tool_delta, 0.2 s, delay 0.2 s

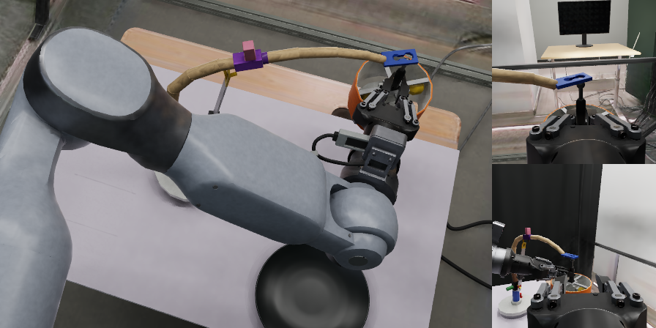R 398 605 305, -70 12 70, 70 -7 71, 45. L 238 686 436, 36 28 89, 93 1 -37, 15. Camera 983, 0 92 39, 100 0 0

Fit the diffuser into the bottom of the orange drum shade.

R500500500500500500501 L510500497500500500485
